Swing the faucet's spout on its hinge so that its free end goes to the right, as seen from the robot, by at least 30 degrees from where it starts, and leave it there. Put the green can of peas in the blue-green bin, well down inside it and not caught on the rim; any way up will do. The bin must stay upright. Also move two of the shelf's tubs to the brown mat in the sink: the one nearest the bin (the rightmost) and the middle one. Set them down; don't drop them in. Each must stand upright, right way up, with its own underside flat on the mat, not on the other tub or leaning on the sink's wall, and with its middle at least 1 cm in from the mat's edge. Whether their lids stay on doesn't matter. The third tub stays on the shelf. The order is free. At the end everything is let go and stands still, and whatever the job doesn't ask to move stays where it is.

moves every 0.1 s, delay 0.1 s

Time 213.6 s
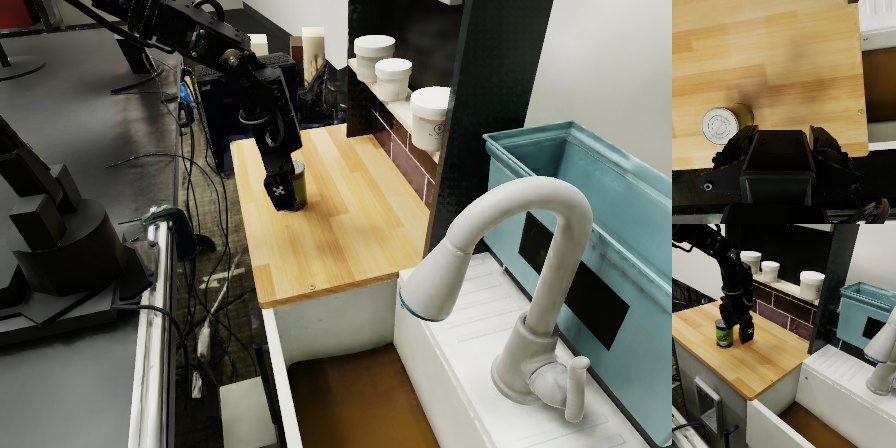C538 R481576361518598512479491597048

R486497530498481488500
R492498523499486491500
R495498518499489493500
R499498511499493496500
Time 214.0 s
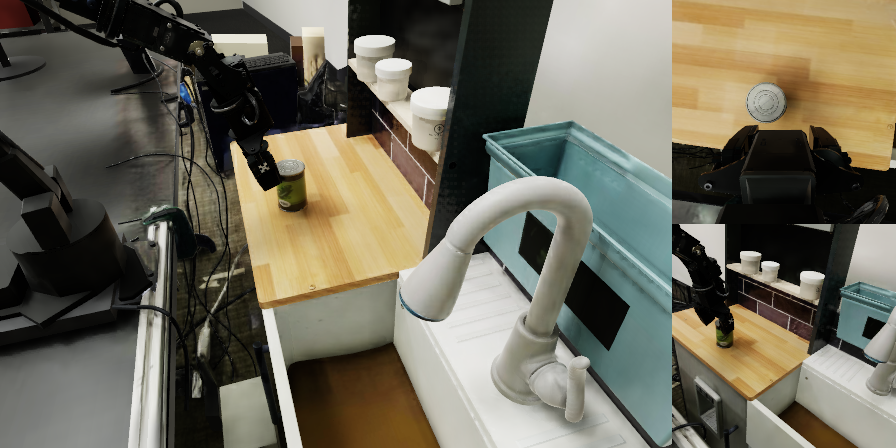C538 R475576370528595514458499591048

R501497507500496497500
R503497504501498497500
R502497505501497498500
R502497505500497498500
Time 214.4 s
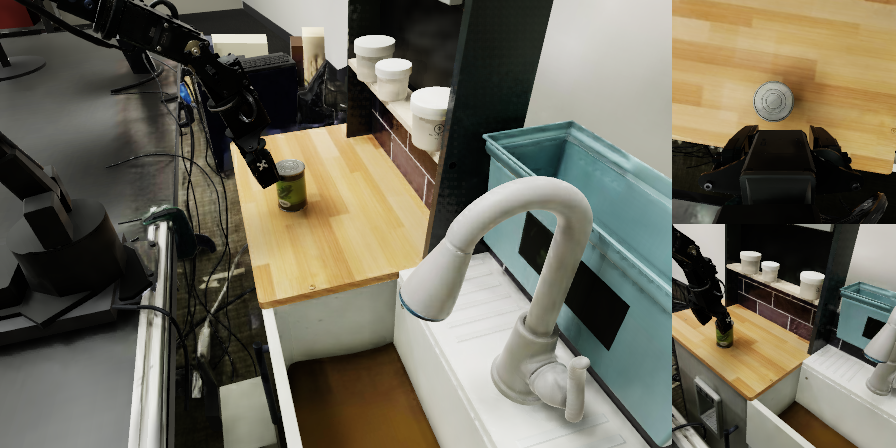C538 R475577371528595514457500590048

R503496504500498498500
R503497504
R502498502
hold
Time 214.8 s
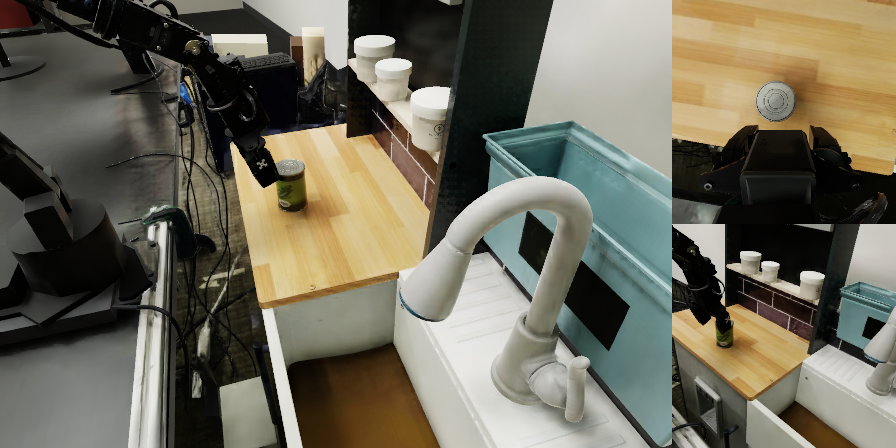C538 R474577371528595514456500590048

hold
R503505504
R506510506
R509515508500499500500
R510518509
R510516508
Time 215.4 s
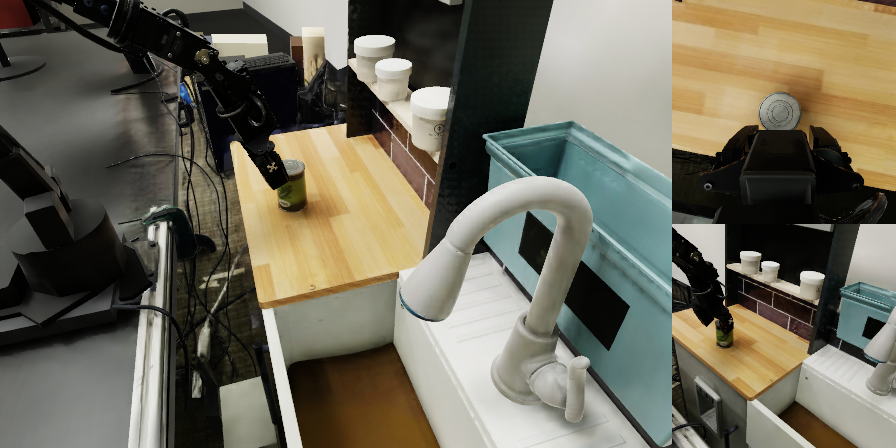C538 R478581374530594516454500589048

R511513507
R511510505
R509509504
R505505502
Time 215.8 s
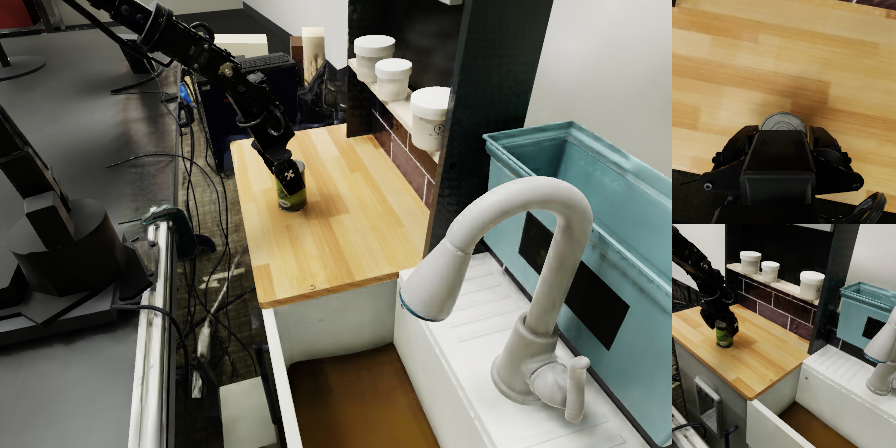C538 R482584377530594515454500589048

R501503500
R500502500499500501460
R501502500499500501460
R500502500500500501460
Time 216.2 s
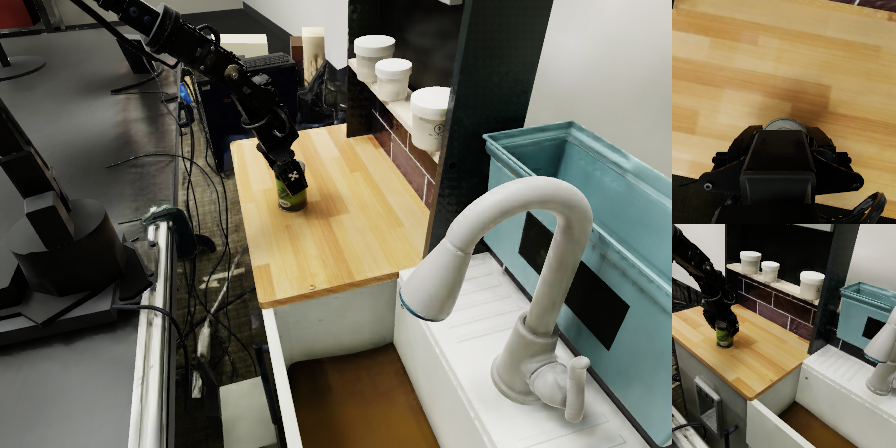C538 R482584377530594515454500589040

R500502499500500501460
R500501500500501501460
hold
hold
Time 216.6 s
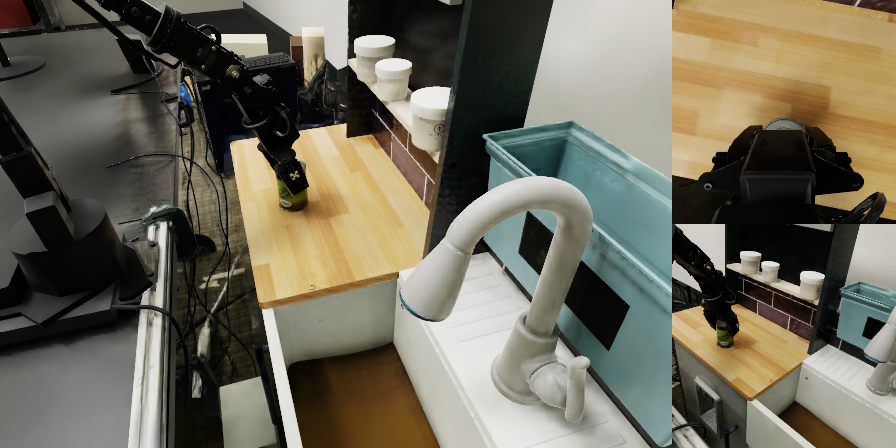C538 R483584377530594515454500589040

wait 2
R502492498
R503483496500502500490
R509467491500505499490
R514454487501507497490
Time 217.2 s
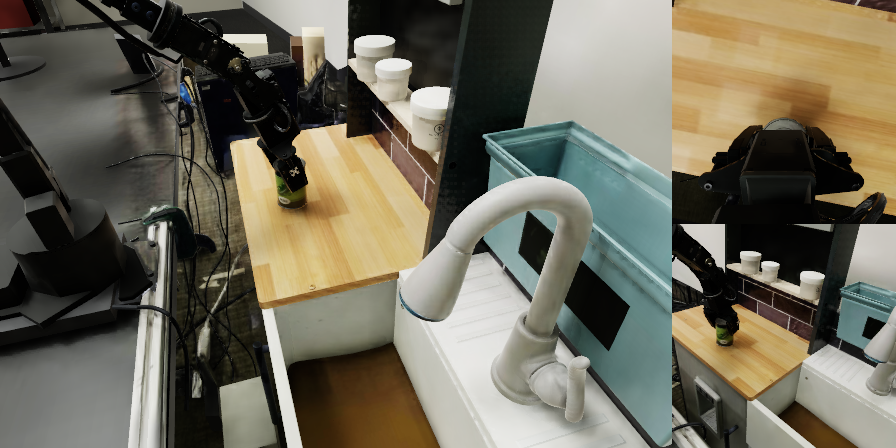C538 R482582377527595513454501589040

R523450475503513495490
R527452465503517494490
R530459457502519493490
R532465452502519493490
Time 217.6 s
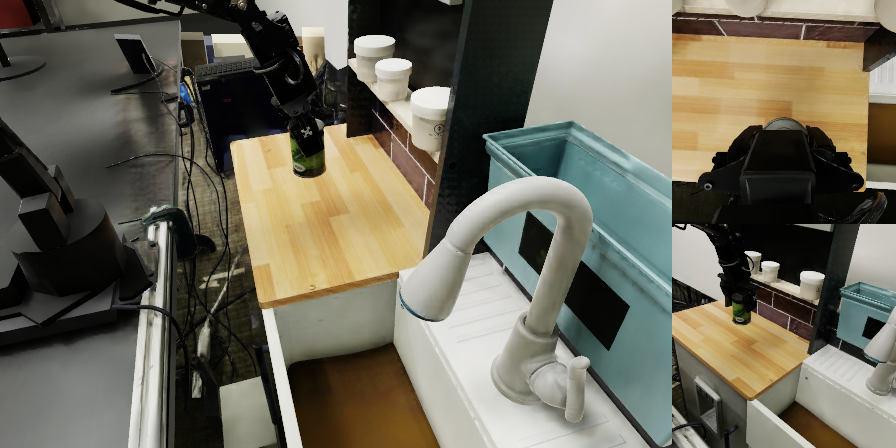C538 R491565368533594511469500595040

R531469449501519494490
R531470449500519494490
R530472450500517494490
R530473449500516495490
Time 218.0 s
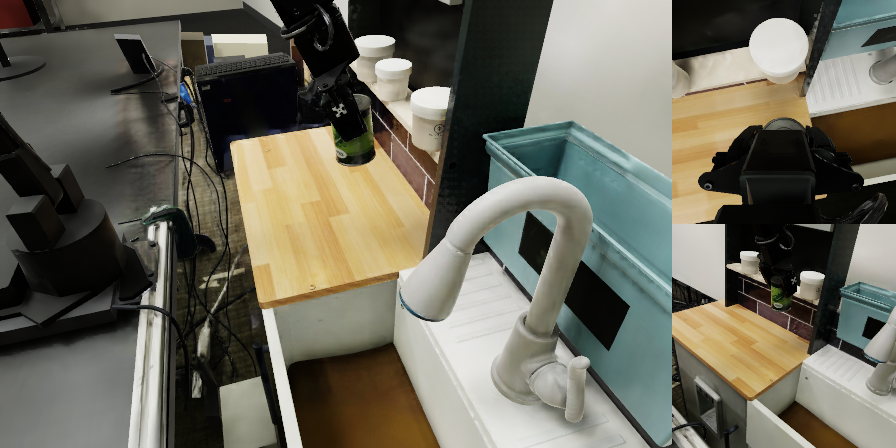C538 R506550348545589502496499600040

R532474450500514495490
R534474451499512495490
R542479462499509497490
R551484473500505497490
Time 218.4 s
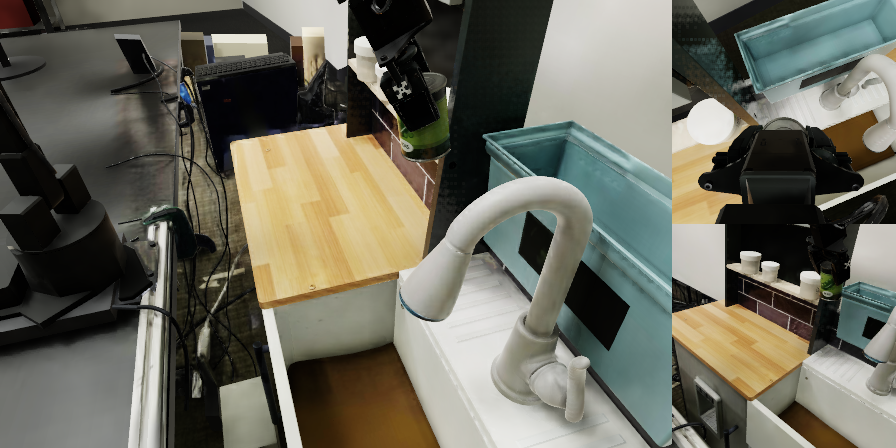C538 R519540333550586495510500599040

R556494489500500499490
R557500499499498500490
R548513503500498504490
R537523505501498507490
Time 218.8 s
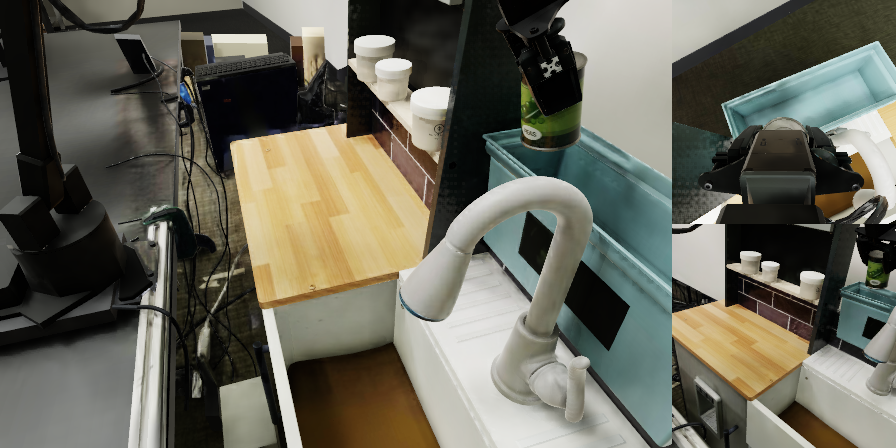C538 R541537328552585494512500599040

R520534505501498510490
R506541505502499512490
R500535503501499512490
R499526502501499509490
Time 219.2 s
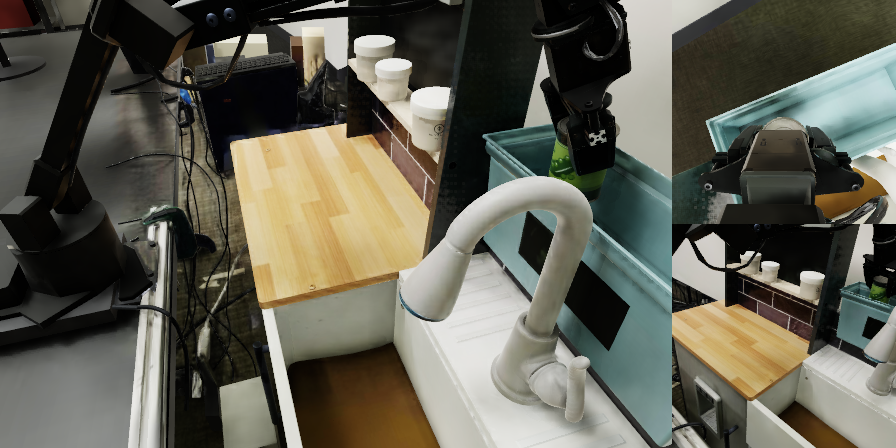C538 R548552329536593496511500599040

R500518502501500504490
R499513501
R499504501
R500498501
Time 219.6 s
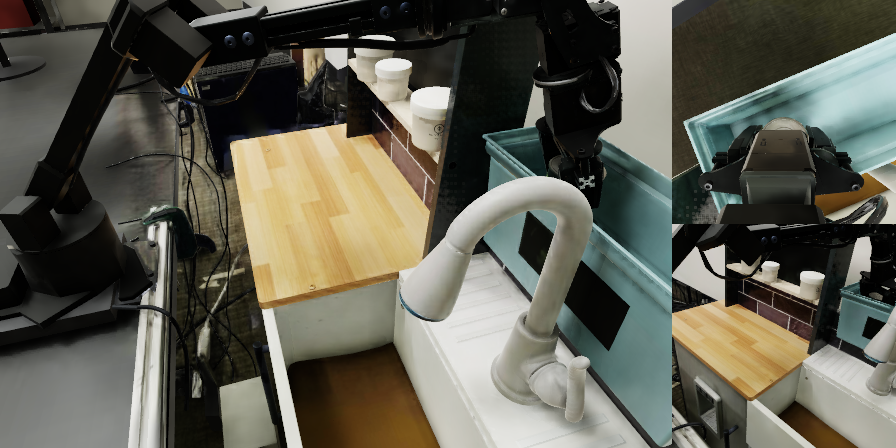C538 R549558329533594497511500599040

hold
R499498501
R499497501
R500497501
R500498501
hold
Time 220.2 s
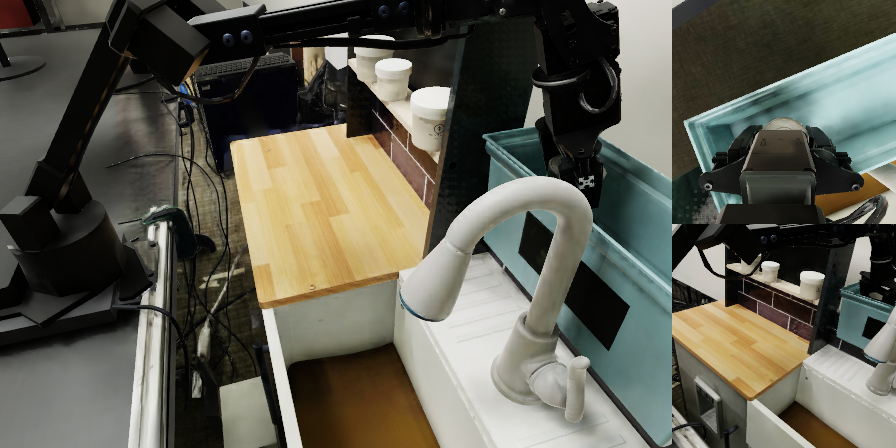C538 R549558329533594497511500599040

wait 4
R500500501499499500514
R500500500500500500506
R500499500500500500505
hold
hold
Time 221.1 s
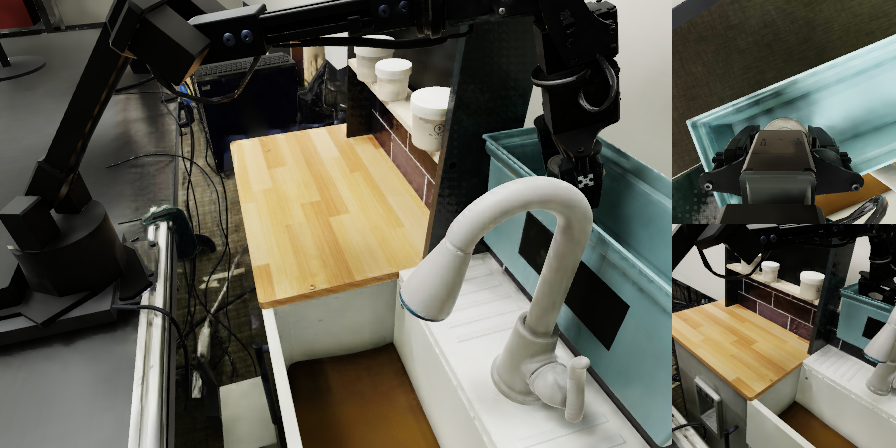C538 R549558329533594497510500599045

hold
R498491500500500497500
R497481500499500494500
R489468498499501490500
R482460496499501487500
R462472489498503488500
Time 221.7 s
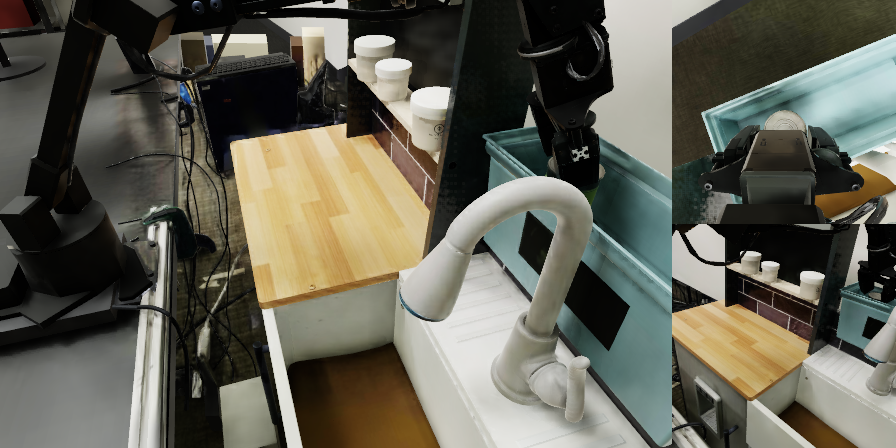C538 R546550330541591496510500599045

R447487482498506490500
R443507481499507494500
R447517478499508495500
R459524482499507497500
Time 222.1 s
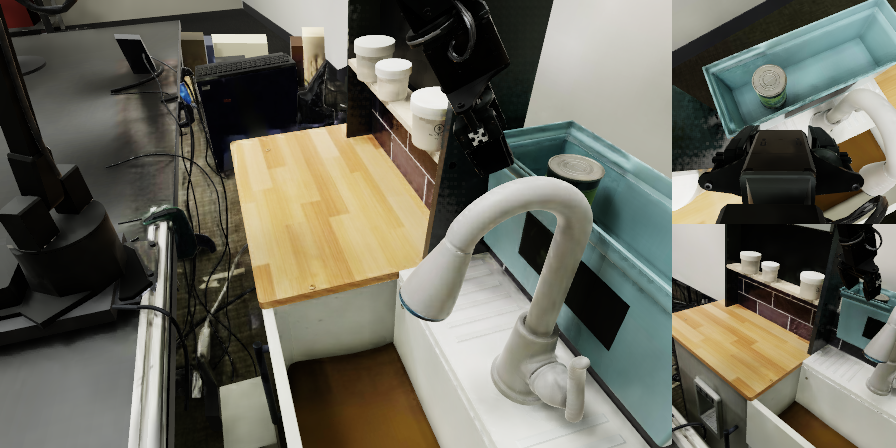C538 R527548326553585492515500599045

R470526487500505498500
R480520490500503498500
R486514491499503499500
R493506493
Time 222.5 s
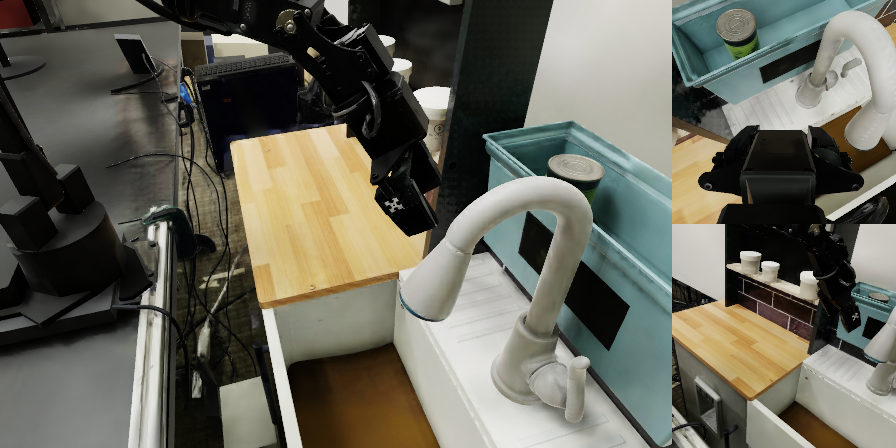C538 R517558323554583488520501598045

R497502496
R499500495
R499500495
R500499495
R500499495
R499500496
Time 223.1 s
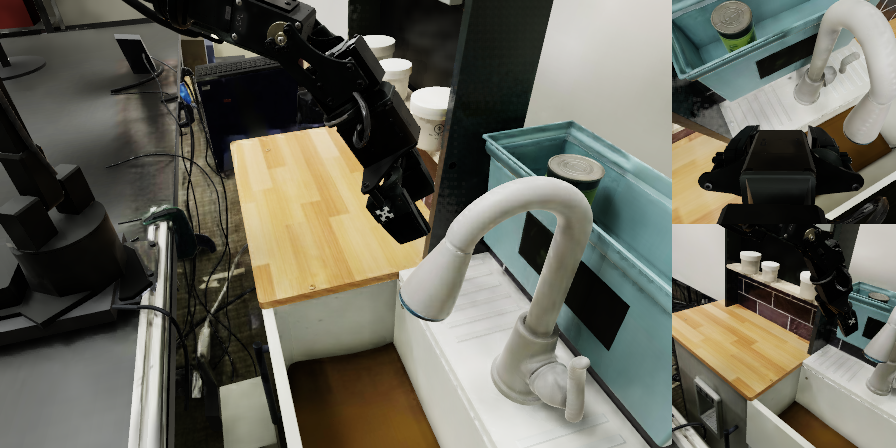C538 R516559322555583488521501598045

R500499498
hold
hold
R499500492500502500500
R499500484500505500500
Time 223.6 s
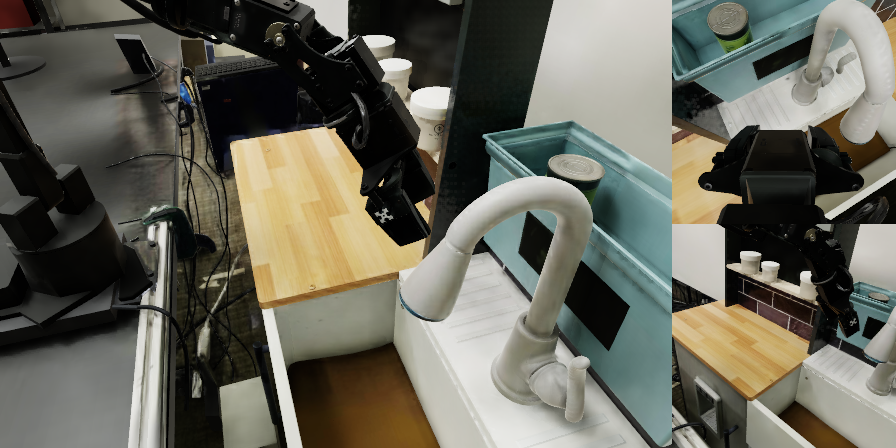C538 R516559321555583487522501598045

R500500476500507500500
R502501473501507500500
R506503472501506501500
R509503472501506501500
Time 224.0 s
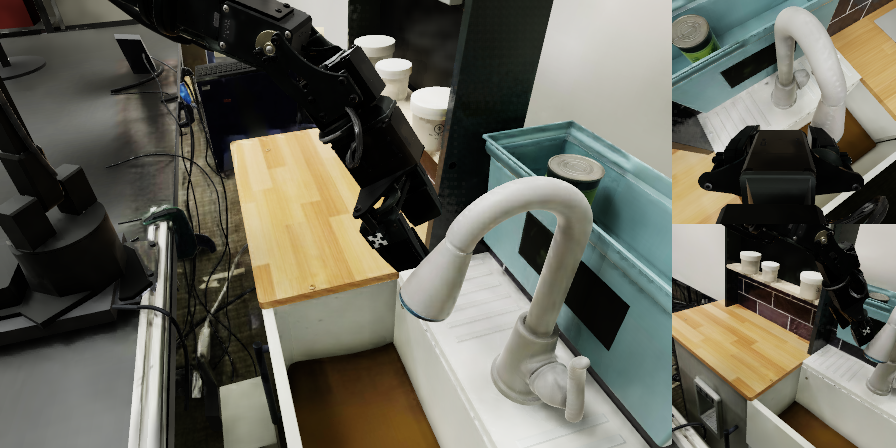C538 R516558311554582481531501595045

R512504474501505501500
R513505476501505502500
R511505482501503502500
R509505487
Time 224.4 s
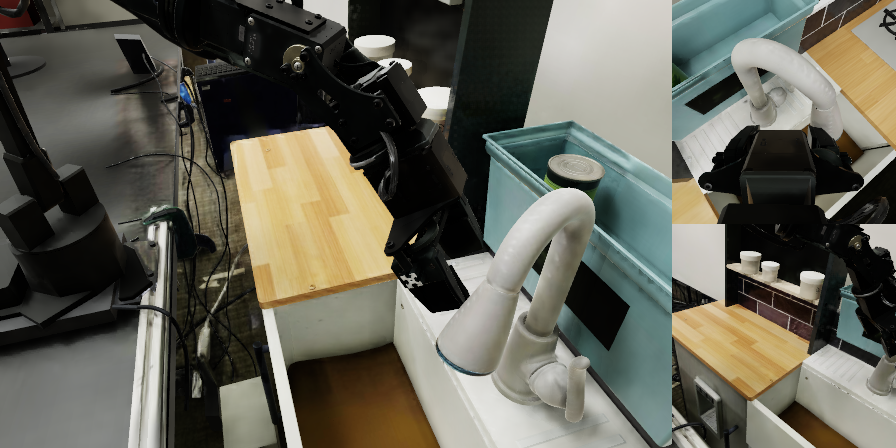C538 R520558303554582478537501593045

R505504494
R502503497
R500504500
R500504500
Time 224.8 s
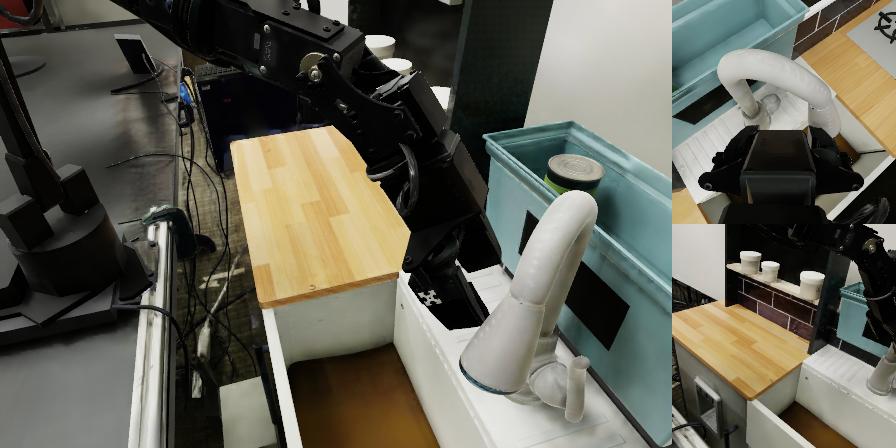C538 R522558300553582477537501593045

R501503500
R501503500
R500503500
hold
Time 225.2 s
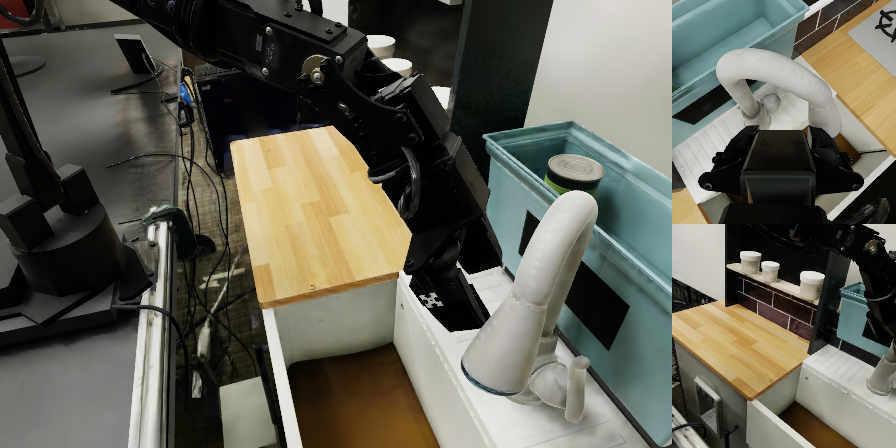C538 R522559300552582478537501593045

hold
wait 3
R497500508
R493500516500498500500
R489498529500494499500
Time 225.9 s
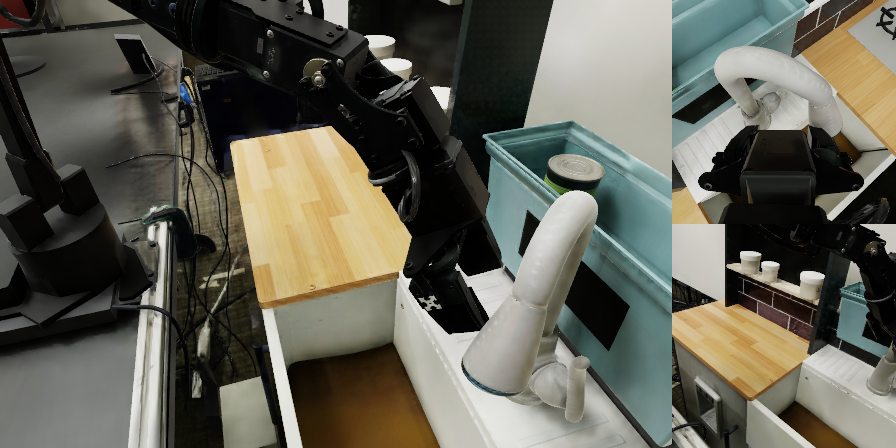C538 R521559300551583478538500593045

R485495539499492499500
R485494553499491498500
R485494559499492498500
R486494561498494498500
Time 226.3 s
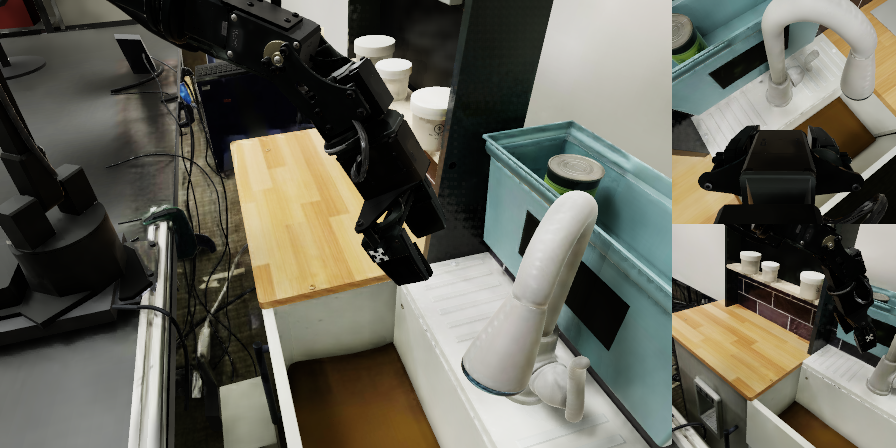C538 R514560314552584483532499595045

R488494562498496498500
R489494563499497498500
R488495564499497499500
R487497563499496499500
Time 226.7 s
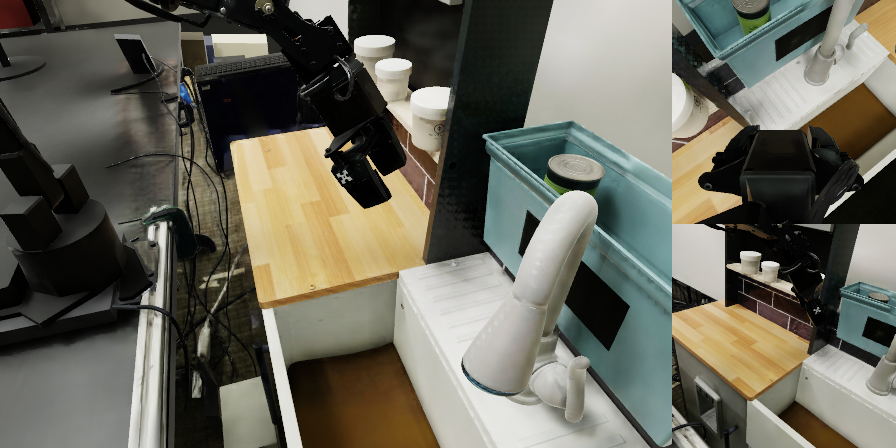C538 R510558336553583482534500594045

R486497564499495499500
R492497557499495500500
R498497551499495499500
R512497526499497499500
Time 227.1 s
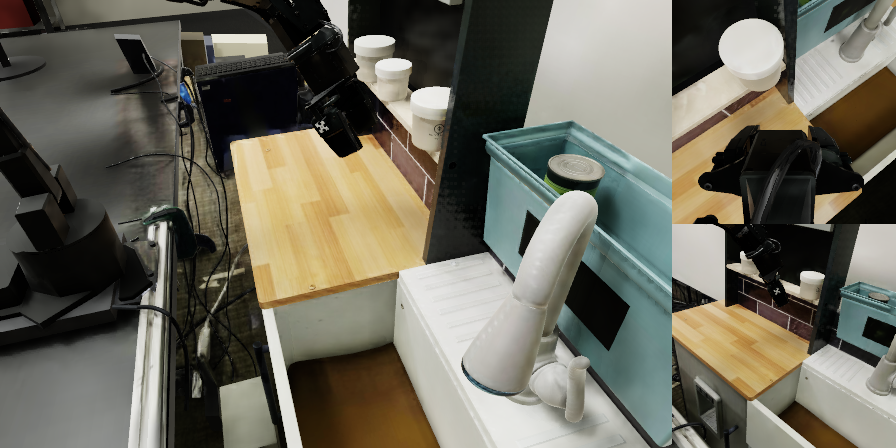C538 R505558359553583482533500594045

R523500505498497500500
R522501494
R515501492
R508500496
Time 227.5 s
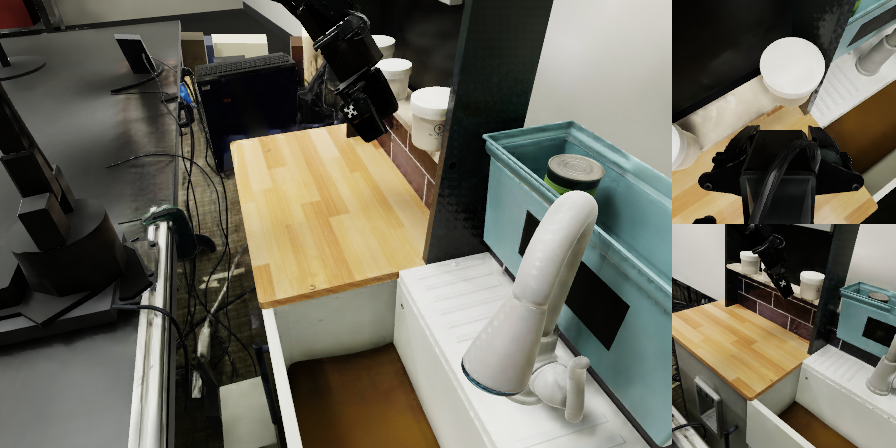C538 R512558361553583481529503596045

R503500500
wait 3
R500499502
hold
R506499497
R511499492
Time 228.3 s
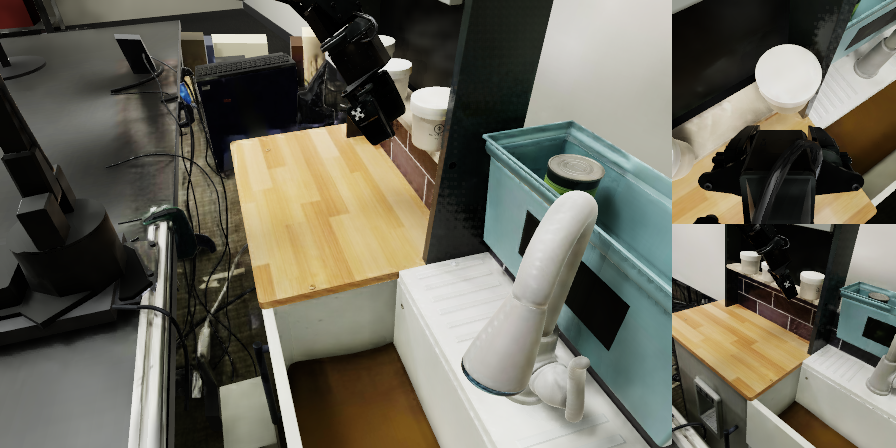C538 R514558360553583481530503596045

R514500490
R514501490
R513501494
R512501495
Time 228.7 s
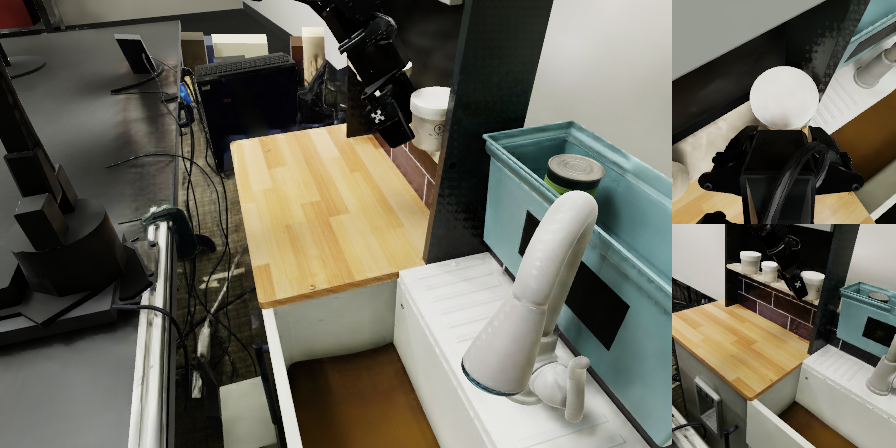C538 R519558357553583482529503596045

R507501497
R503500498
R501500499501500500460
R501500499500500500460
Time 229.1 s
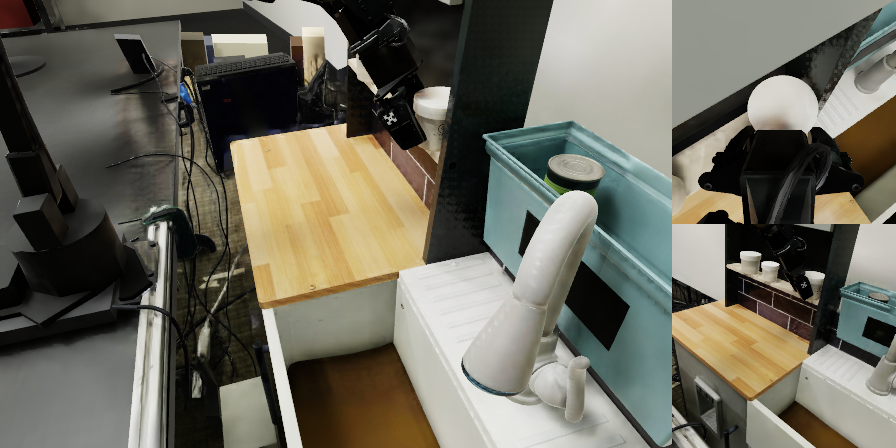C538 R521558357553583482529502596044

R501500499500501499460
R500500499500500500460
R500500499500500500460
hold
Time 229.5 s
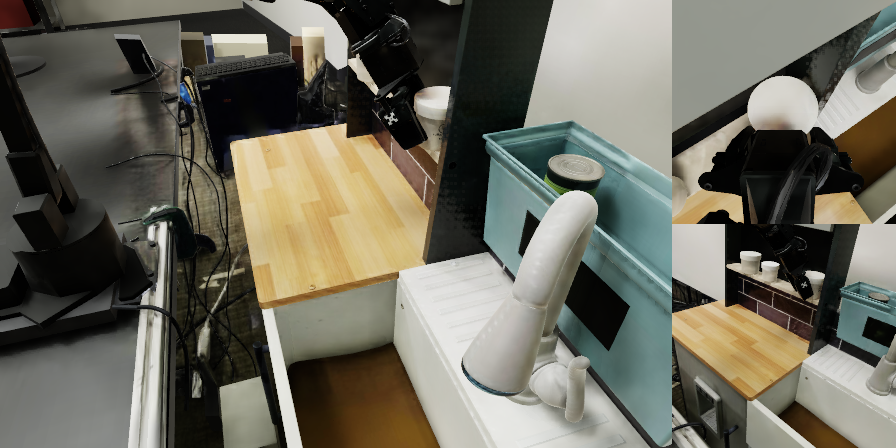C538 R521558357553583482530502596043

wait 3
R496493501
R492486503
R476489507
R462492513
R462506495
R468517479499497500490
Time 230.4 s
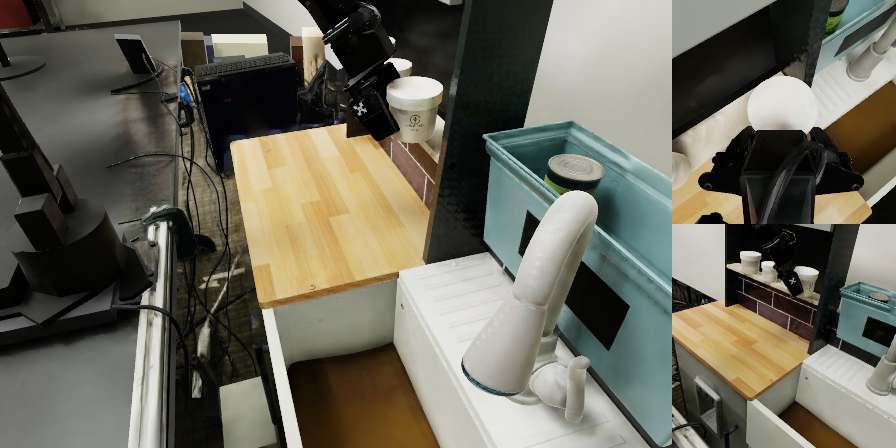C538 R512556357553583482532500595043

R484523461
R497524448500500499490
R500527444500501500490
R500529444
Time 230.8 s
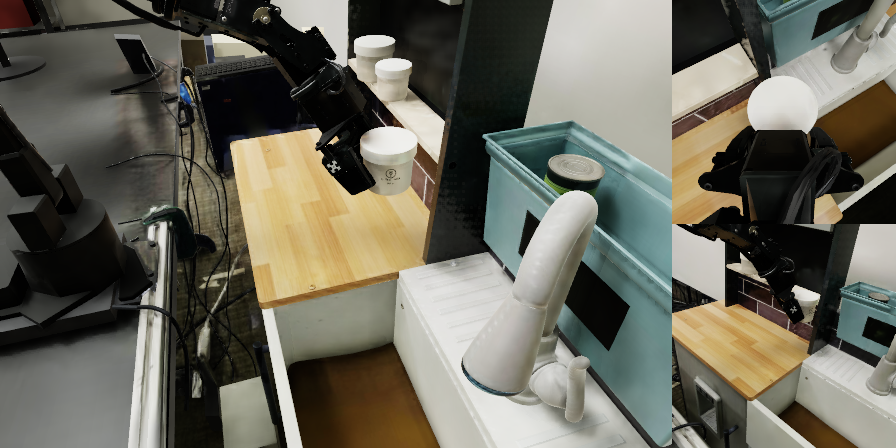C538 R507565340556581484525502597043

R501533446501503501490
R501534446501504501490
R502537448501506502490
R504539450501508502490
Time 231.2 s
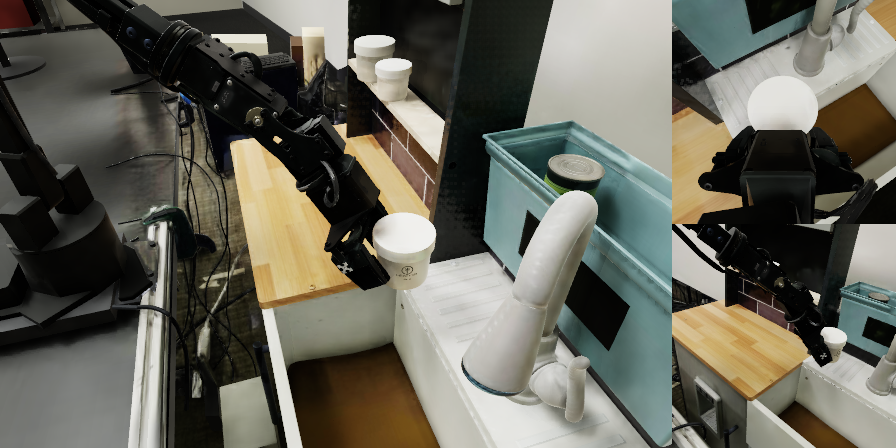C538 R509577323555582484526501596043

R507540452501510501490
R510540454501511500490
R509542459501510501490
R508544462500508501490
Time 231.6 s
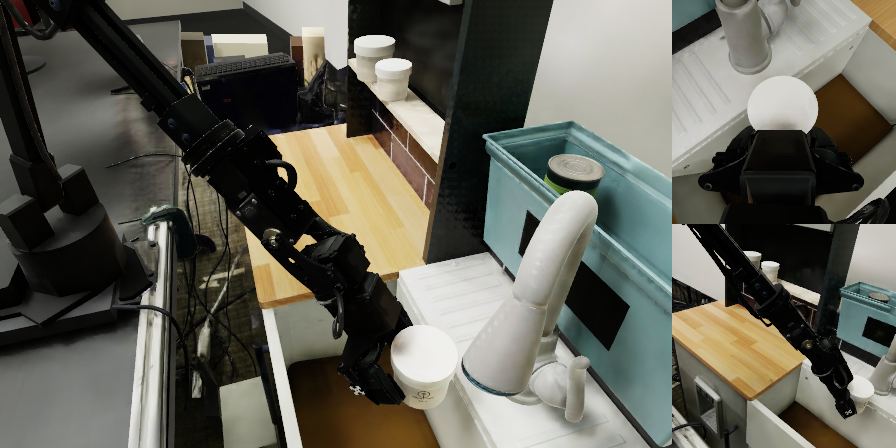C538 R512593305552583478538501593043

R506544472500506501490
R503546482501504501490
R501543492500504501490
R499541498501505501490
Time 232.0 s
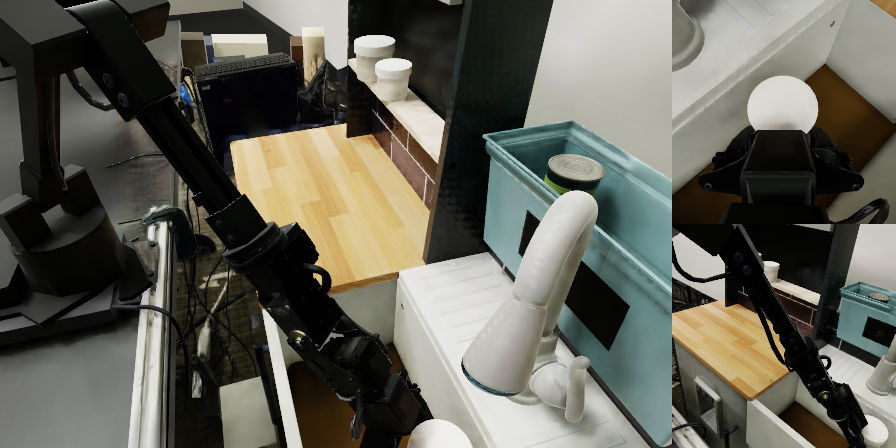C538 R515612294550583474546501589043

R500532500500505500490
R501524501500503500490
R502517502
R502513502500501500490
